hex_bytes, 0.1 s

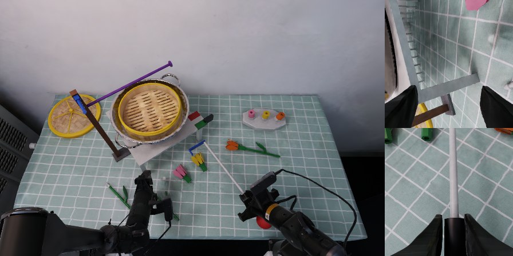R 174 768 182, -34 78 53, 84 0 54, 18. L -150 754 226, -1 56 83, 2 83 -56, 59. Camera 849, 0 87 50, 100 0 0

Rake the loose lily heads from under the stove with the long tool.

7ED88580979F7FF876FFF80080080080080080067E
